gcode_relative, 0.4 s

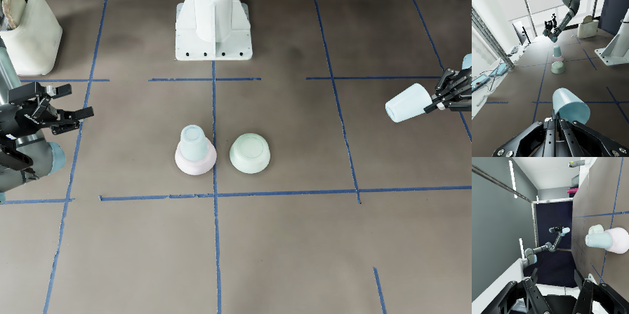R 472 -277 268, -23 96 13, -4 12 -99, 80. L 468 514 208, 20 -69 -69, -98 -9 -19, 4. Camera 854 -7 804, -41 7 -91, 6 100 5

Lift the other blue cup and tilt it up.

T1 G91 G1 X0.0 Y0.0 Z0.0 A0.0 B0.0 C0.0 S79.8
T2 G91 G1 X5.8 Y-85.7 Z26.4 A-4.4 B-17.2 C-3.9 S0.0
